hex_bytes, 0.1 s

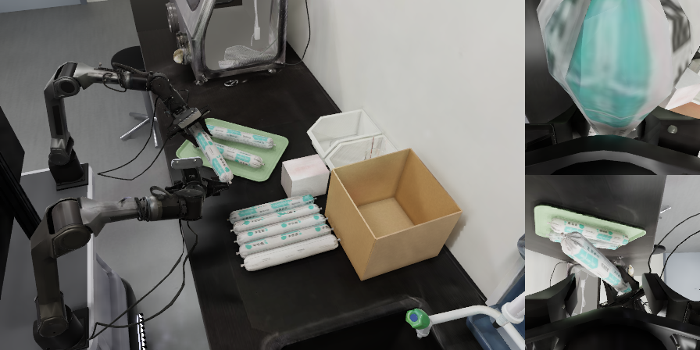R -176 830 817, -6 50 86, -100 3 -8, 67. L -193 860 1045, 52 83 -19, 82 -42 40, 39. Camera 1039, 0 70 71, 100 0 0

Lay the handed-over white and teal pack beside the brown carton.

8008008008008008003B37927D28047FD7E88EEB2A
